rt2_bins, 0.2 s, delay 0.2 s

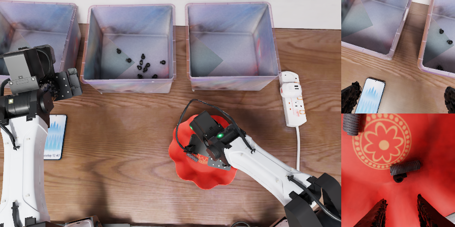R 252 -122 62, 18 -20 -96, 95 -20 22, 32. L 390 345 250, 62 15 -77, 23 -97 0, 89. Camera 57 45 914, 35 0 -94, 2 -100 1

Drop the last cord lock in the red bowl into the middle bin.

0 128 128 128 128 128 128 163 128 128 128 128 128 128 0
